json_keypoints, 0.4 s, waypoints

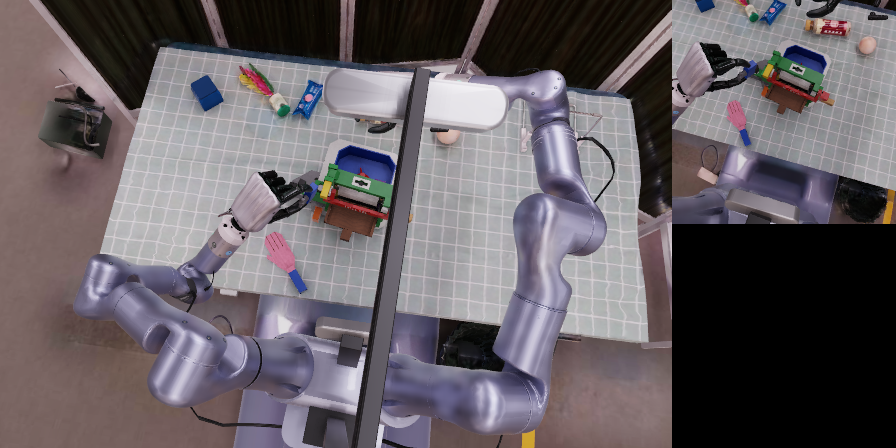R 440 21 409, -74 64 -20, 67 73 -15, 28, tips -28 94 111, -47 117 137, -41 79 80, -55 82 68, -71 77 58. L 317 114 330, 29 -91 -31, 26 -24 93, 34, tips 10 99 124, 30 123 149, 33 77 94, 46 80 80, 63 78 73. Camera 20 15 1177, 28 4 -96, 14 -99 0
{"right": {"points": [529.7, -55.0, 433.1, 424.4, 4.0, 412.6, 456.4, 39.0, 405.5], "thumb": [-28.0, 94.1, 111.3], "index": [-47.2, 116.8, 136.5], "middle": [-41.5, 78.6, 80.2], "ring": [-55.1, 82.1, 68.0], "little": [-70.6, 76.8, 57.9]}, "left": {"points": [282.5, 222.6, 367.6, 324.1, 107.4, 355.6, 309.7, 120.4, 304.7], "thumb": [10.4, 98.6, 124.2], "index": [30.1, 123.2, 149.2], "middle": [32.6, 77.4, 94.2], "ring": [45.6, 80.3, 80.0], "little": [62.6, 77.8, 72.8]}}

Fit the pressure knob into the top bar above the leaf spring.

{"right": {"points": [529.6, -54.9, 433.0, 422.1, 1.6, 413.0, 458.5, 41.5, 404.8], "thumb": [-27.7, 94.4, 110.5], "index": [-47.1, 116.7, 136.5], "middle": [-41.4, 78.6, 80.1]}, "left": {"points": [332.9, 204.2, 381.3, 357.2, 85.4, 383.4, 350.7, 88.5, 349.8], "thumb": [10.5, 98.5, 124.6], "index": [30.1, 123.1, 149.2], "little": [62.5, 77.8, 72.7]}}
